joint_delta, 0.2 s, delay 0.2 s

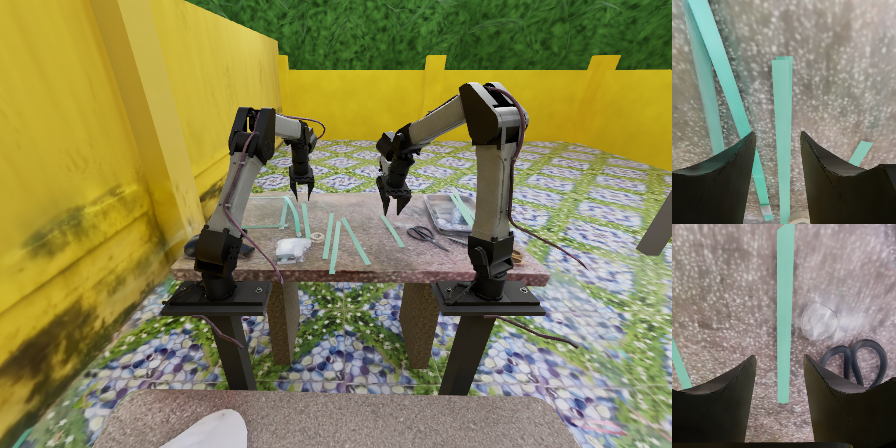R joints 27 103 73 -40 5 17, 332 -141 67, 34 9 -94, 17 -98 -3, 41. L joints -17 134 119 -58 -8 -25, 473 166 57, 30 4 -95, 15 -99 0, 38. Camera -501 42 469, 88 0 -48, 0 -100 0

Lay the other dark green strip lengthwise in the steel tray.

R511513477509521523501 L492505506505491494499
